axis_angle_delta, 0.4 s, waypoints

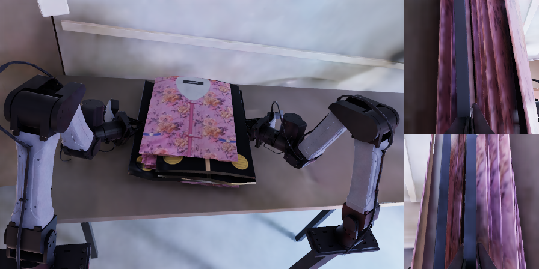R 409 -172 68, 74 63 -22, -5 -28 -96, 8. L 406 174 52, 49 -83 -26, -4 -32 95, 3. Camera -256 190 755, 65 -22 -73, -14 -97 17

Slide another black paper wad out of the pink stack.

right position: -0.6 -0.5 -1.8; rotation: -0.94 0.33 0.00 7.2; gripper: 0.0
left position: 0.2 0.7 -0.5; rotation: -0.44 0.57 0.69 2.2; gripper: 0.0
